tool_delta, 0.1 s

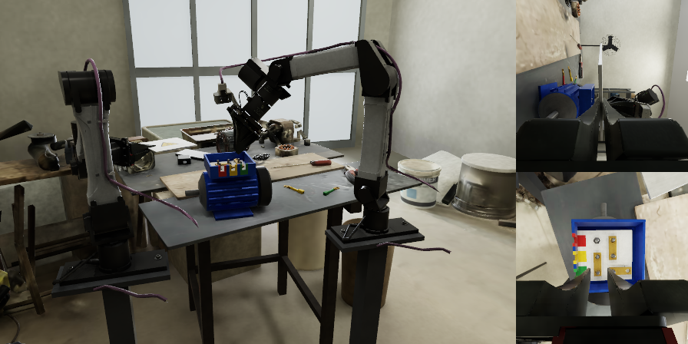R -58 286 1057, -68 72 -11, -24 -8 97, 25. L -311 295 1087, 57 1 82, -1 -100 2, 4. Camera 484, 0 32 95, 100 0 0

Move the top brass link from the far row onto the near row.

R518514507501501499499 L500500500500500500496
